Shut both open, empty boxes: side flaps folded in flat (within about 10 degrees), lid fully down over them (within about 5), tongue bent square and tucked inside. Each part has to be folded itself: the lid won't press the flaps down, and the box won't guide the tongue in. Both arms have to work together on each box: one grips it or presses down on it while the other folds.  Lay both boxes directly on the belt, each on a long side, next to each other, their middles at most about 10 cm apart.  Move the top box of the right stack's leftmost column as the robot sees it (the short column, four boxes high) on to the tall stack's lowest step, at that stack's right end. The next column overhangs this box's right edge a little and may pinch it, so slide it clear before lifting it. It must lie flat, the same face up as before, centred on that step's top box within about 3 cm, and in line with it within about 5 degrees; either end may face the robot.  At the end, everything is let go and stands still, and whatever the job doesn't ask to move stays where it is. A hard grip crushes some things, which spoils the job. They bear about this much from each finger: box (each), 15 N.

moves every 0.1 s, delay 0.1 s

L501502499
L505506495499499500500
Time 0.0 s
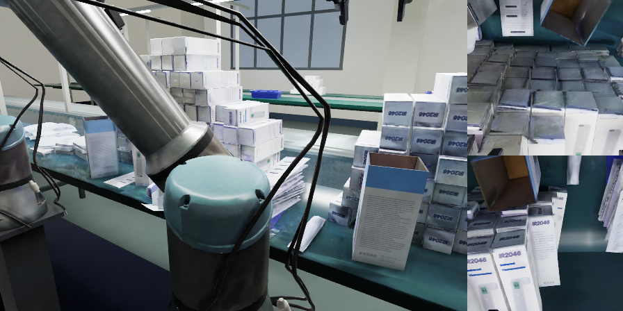C516 R561482395526587541417499556088 L408484498526588541417498556087

L510513489497498500500
L515522482496496500500
L521531475494495501500
L525540468493494501500
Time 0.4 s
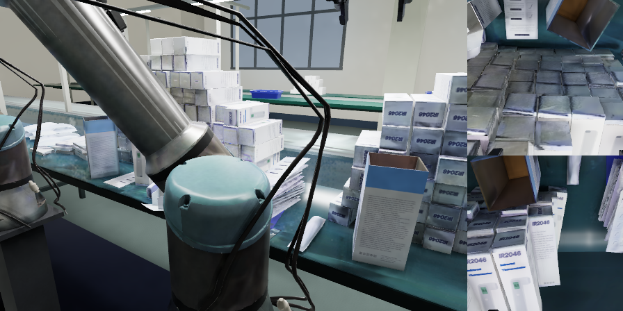C516 R561482395526587541417499556088 L410486496525589539416499555087

L528547461493492502500
L529553456493491503500
L529558451494490503500
L527561449495489504500
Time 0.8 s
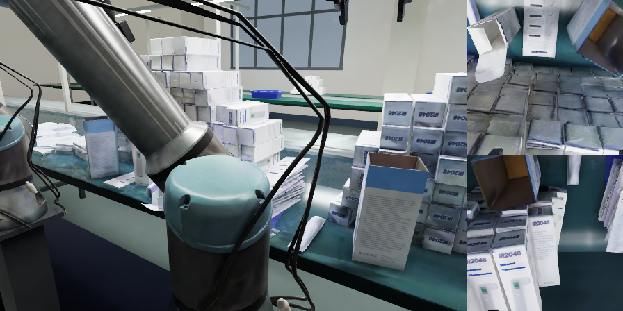C516 R561482395526587541417499556088 L417497487521591535413501550087

L525563448497489503500
L522564448499489503500
L519563450501489503500
L516561452503490502500
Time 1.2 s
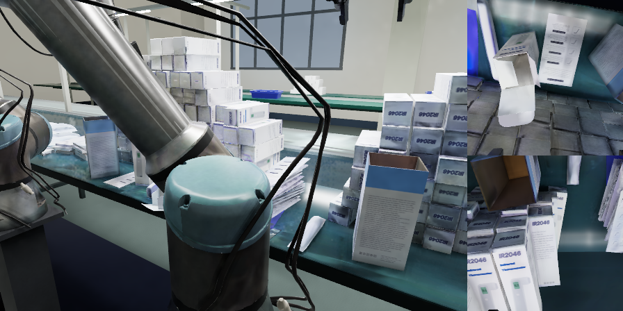C516 R561482395526587541417499556088 L423512475516593534409500541087

L514558456504490501500
L512555460505491500500
L510550464506492498500
L508545469507493497500
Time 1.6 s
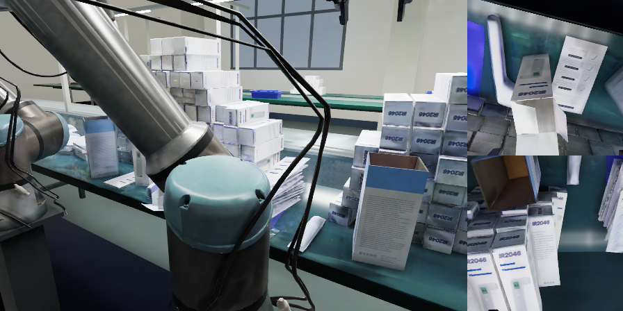C516 R561482395526587541417499556088 L427526464511592537406498534087

L507540474507494497500
L506533479506495496500
L505527483505497497500
L504519488504498497500
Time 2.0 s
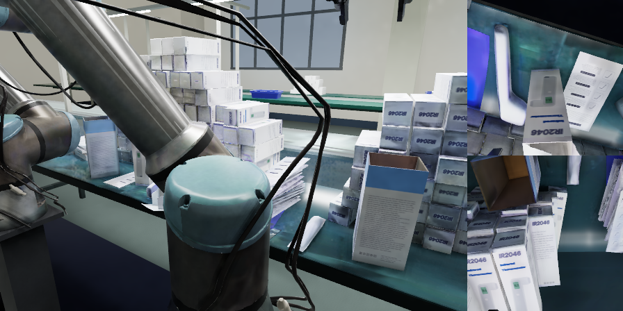C516 R561482395526587541417499556088 L428536457511590543404498528087

L503512493503499498500
L502507496
L501503498
hold
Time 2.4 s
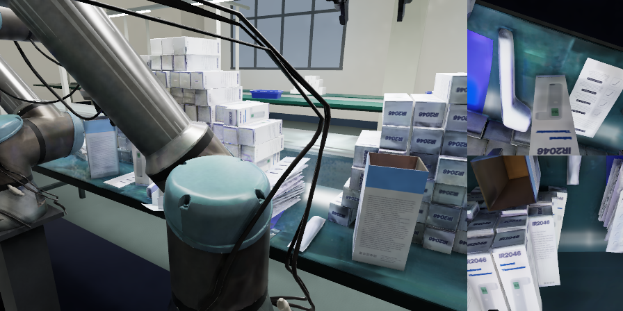C516 R561482395526587541417499556088 L429540455512588545404500527087

hold
hold
hold
hold
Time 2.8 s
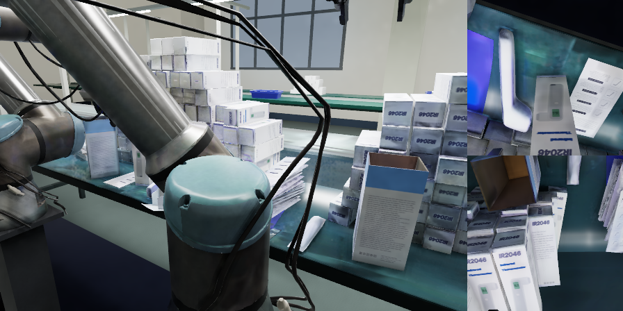C516 R561482395526587541417499556088 L429540455513588546404500527087

hold
L501505503499500500475
L502509506499499500475
L503513509499499500475
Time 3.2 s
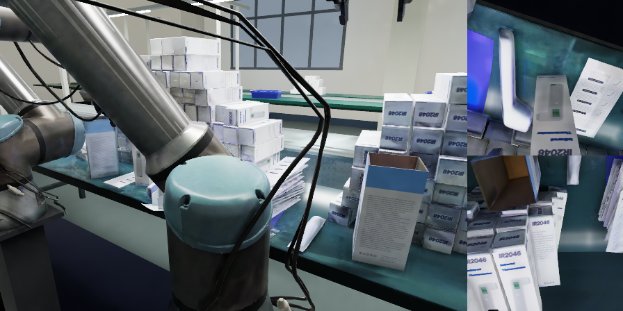C516 R561482395526587541417499556088 L429540455513588546404500527087

L503515510
L503515510500499500491
L503514509
L502512508
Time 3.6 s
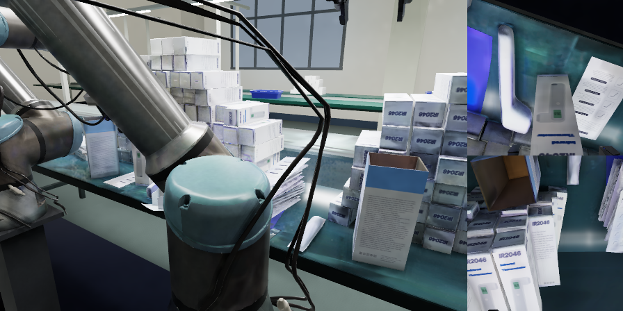C516 R561482395526587541417499556088 L430544457512588545404500526062

L502511507
L502510507
L502510506
L501509505
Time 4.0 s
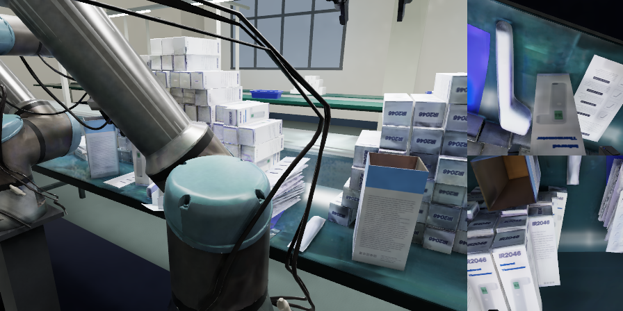C516 R561482395526587541417499556088 L431546459512588545403500526062

L501509505
L501508504
L501507504
L501507504
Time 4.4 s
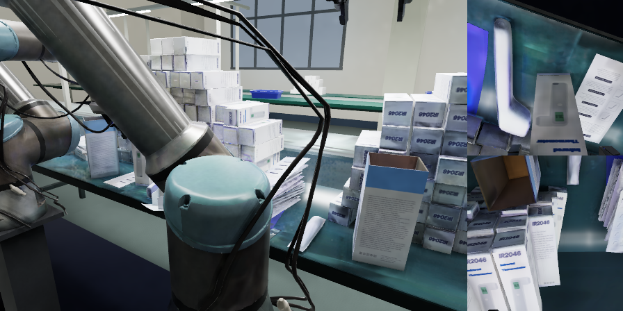C516 R561482395526587541417499556088 L431548460512588545403500526062

L501506503
L500505503
L500505503
L500504503
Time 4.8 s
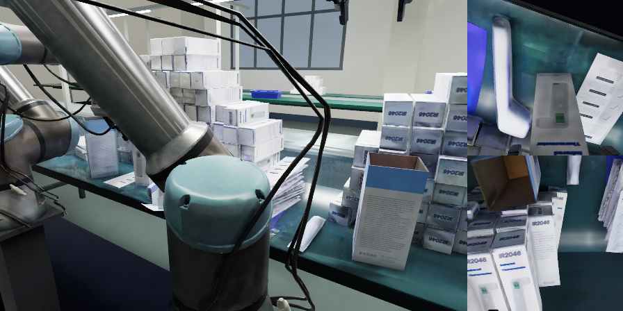C516 R561482395526587541417499556088 L431550460512588545403500526062

L500504503
L501504502
L501504502
L501504502
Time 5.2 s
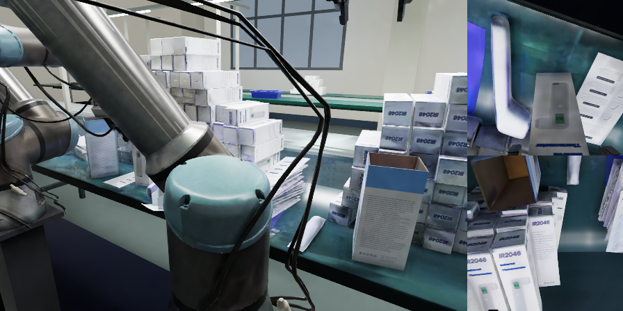C516 R561482395526587541417499556088 L431551461512588545403500526062

L500504502
L500504502
L500504502
L500504502
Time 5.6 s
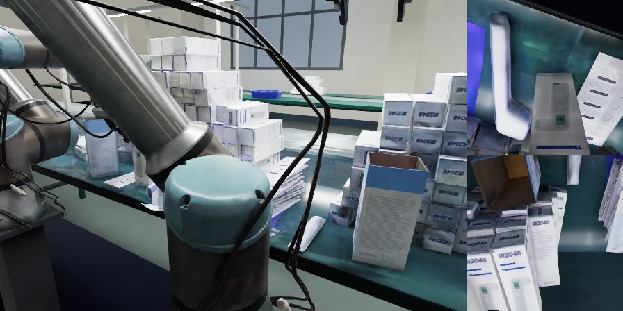C516 R561482395526587541417499556088 L431551461512588545403500526062

L500504502
L500503502
L500502501
hold
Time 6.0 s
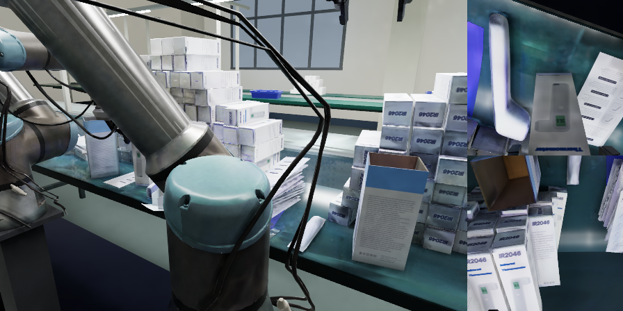C516 R561482395526587541417499556088 L431552462512588545403500526062

hold
L500500501500500501486
L500500501500500501486
L500500500500500500486
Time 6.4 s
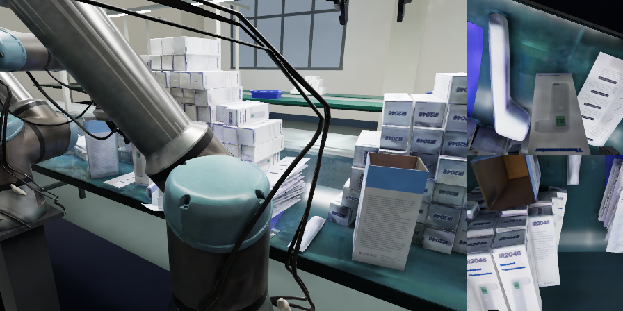C516 R561482395526587541417499556088 L431553462512588546403500526062

hold
hold
hold
hold
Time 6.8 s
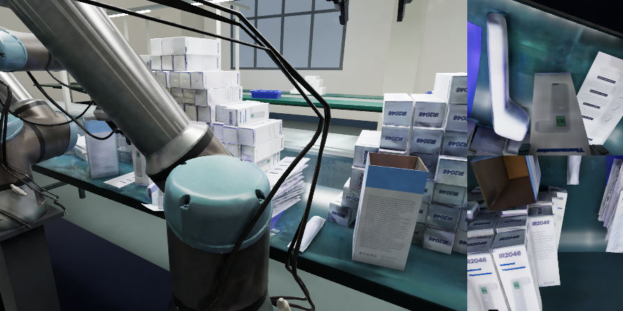C516 R561482395526587541417499556088 L431553462512588546403500526048

hold
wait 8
L499500501500506501500
L499500501500512500500
L498500501500517500500
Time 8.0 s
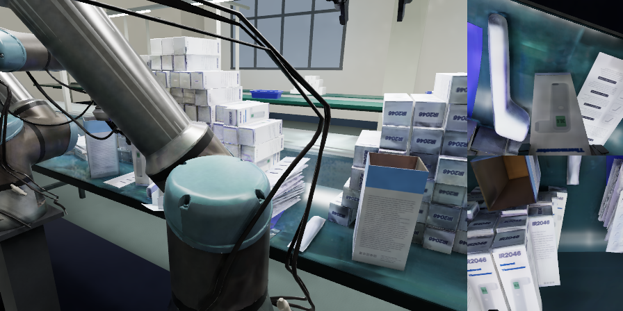C516 R561482395526587541417499556088 L431553462513588545404500527048

L498500501500520500500
L498500501500522500500
L498499501500523500500
L498499501500518500500
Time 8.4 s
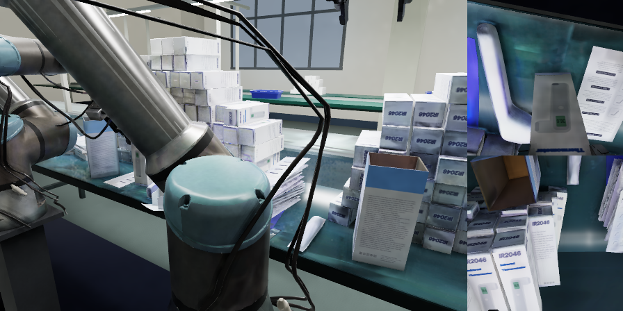C516 R561482395526587541417499556088 L431553462519588543409500542048

L498499501500518500500
L498499501500519500500
L498500501500515499500
L498500501500517499500
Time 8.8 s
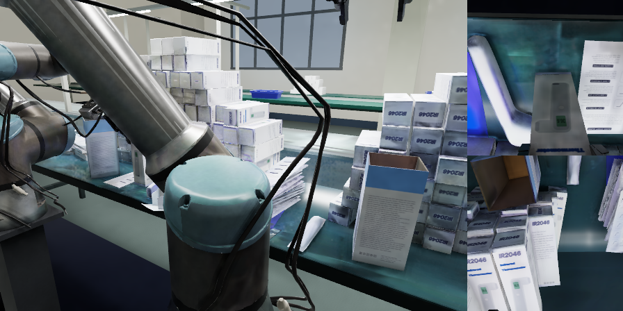C516 R561482395526587541417499556088 L430553462526588539417499556048

L498500501500518499500
L499499501500514500500
L499499501500510500500
L500499501500506500500
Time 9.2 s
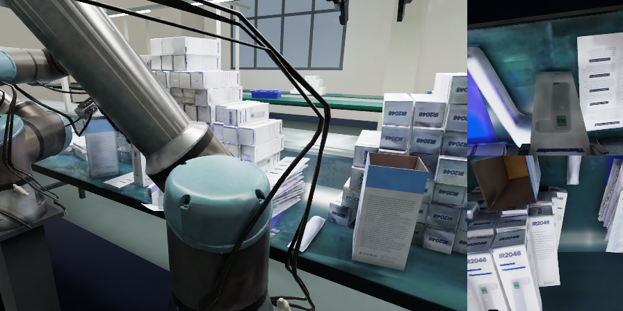C516 R561482395526587541417499556088 L430553463531588535425500567048

L500499500500503500500
hold
hold
hold
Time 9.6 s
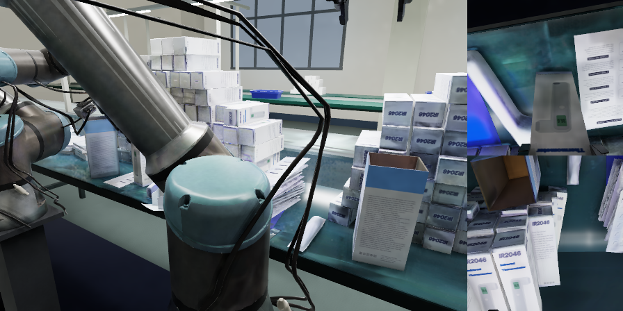C516 R561482395526587541417499556088 L430552463532588534428499569048

hold
L500500500500500499514
L500500500500500499514
L500500500500500500514
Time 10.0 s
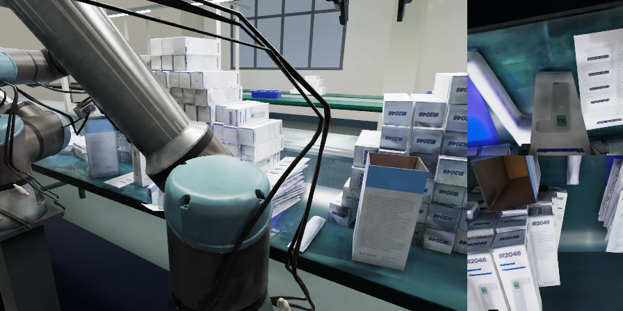C516 R561482395526587541417499556088 L430552463532588534428500570048

L500500500500500500514
hold
hold
hold
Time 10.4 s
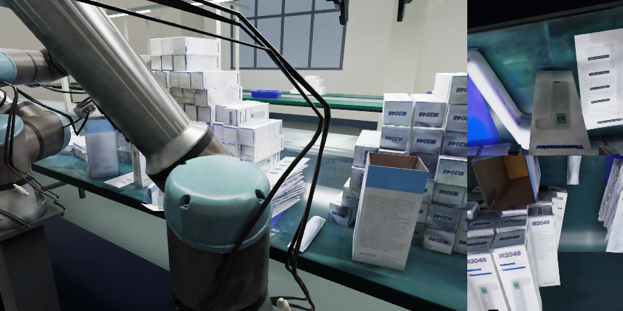C516 R561482395526587541417499556088 L430552463533588534428500570062

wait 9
L494481494
L488462488499499500500
L488442488498496499519
L489428490496494499519
L492421495494490499519
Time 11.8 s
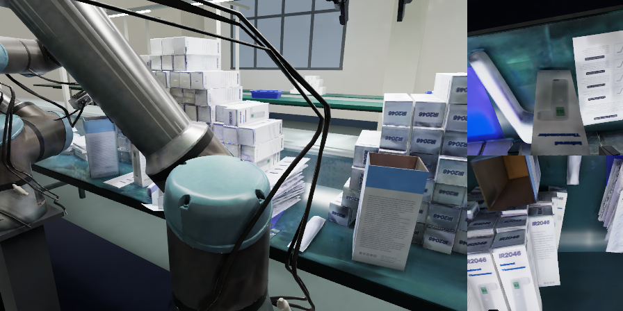C516 R561482395526587541417499556088 L428545461532589534428500569062

L495418499492486499519
L494420498490482498500
L493423497488479498500
L491426495487477498500
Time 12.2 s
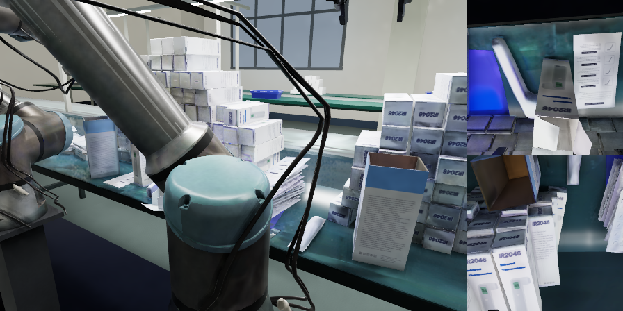C516 R561482395526587541417499556088 L427526460530590532421505561081

L490429493486475498500
L489430492486474498500
L489431492485474498500
L489431491485474498500
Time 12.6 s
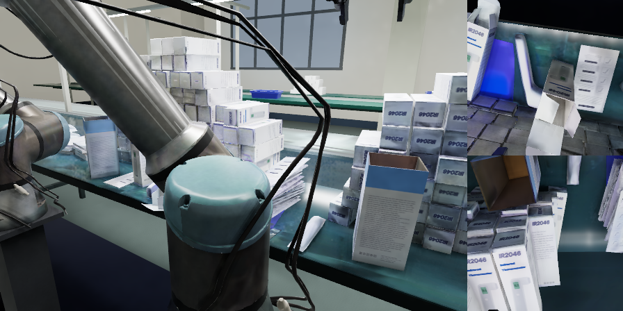C516 R561482395526587541417499556088 L424508458525593527410512543081

L489431491485474498500
L489431491485473498500
L489431491485473498500
L491448493489480499500
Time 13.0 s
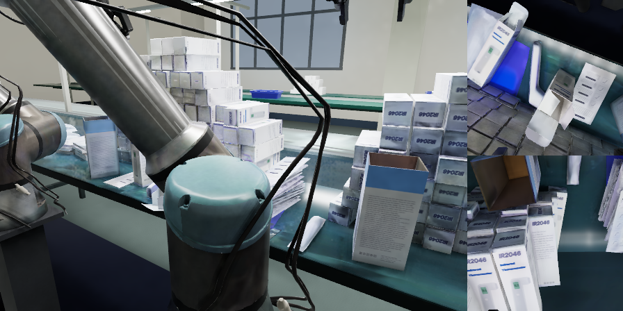C516 R561482395526587541417499556088 L422492456522596520404518520081

L494464495492486499500
L496480497495492500500
L498490499498496500500
L499495500
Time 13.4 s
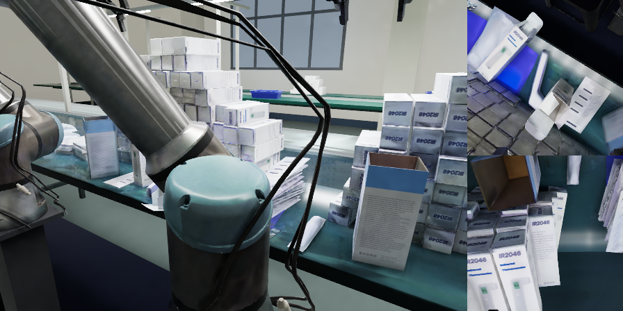C516 R561482395526587541417499556088 L420481455520597516402519506081

L499498500
hold
hold
hold
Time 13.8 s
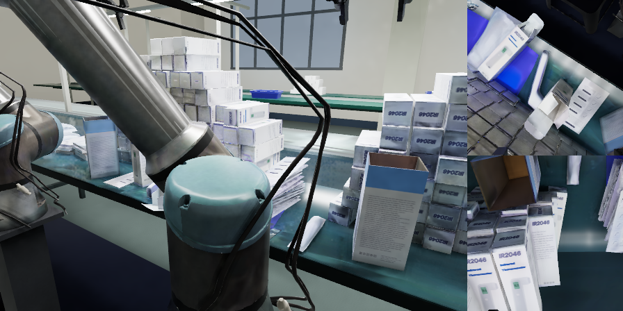C516 R561482395526587541417499556088 L420480455520597515402519504081

hold
R498503503500500501500
R492512511500500504500
R482525522499501508500
R469541535498502513500
R453556546496503516500
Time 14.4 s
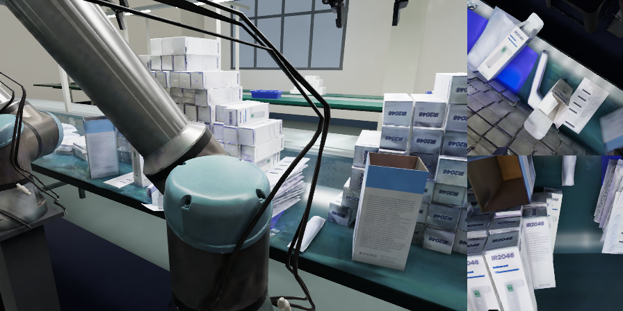C516 R559484398524588541418496557088 L420480455520597515402519504081

R437569554494504519500
R422579556492505520500
R410585554490505520500
R428566539491504515500
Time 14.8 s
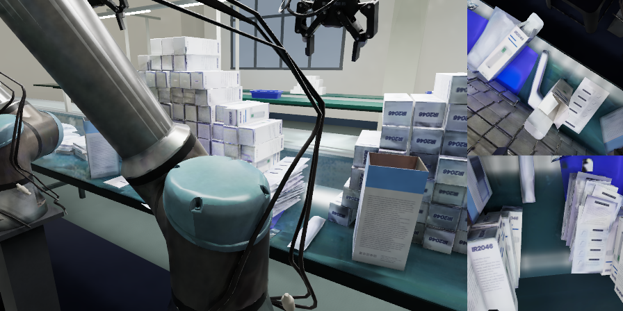C516 R546499410511592537421486559088 L420481455520597515402519504081

R423566533490504513500
R422563525489504510500
R420562520489504509500
R426556514489504507500
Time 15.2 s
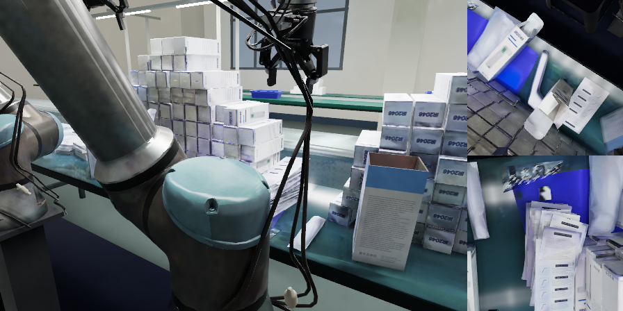C516 R527516419501596529425482563088 L420481455520597515402519504081

R441544509491503505500
R460530504494502503500
R476518502496501501500
R488510501
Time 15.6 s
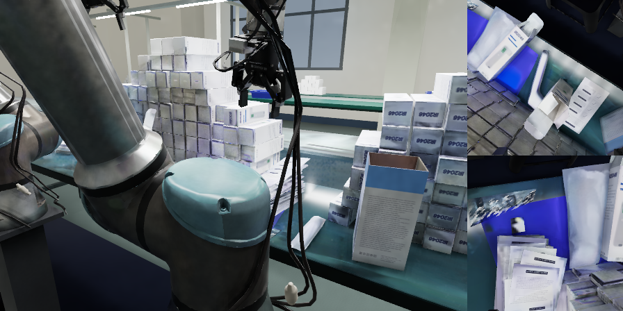C516 R512527422497598521427483567088 L420481455520597515402519504081

R494505500
R498503500
hold
hold
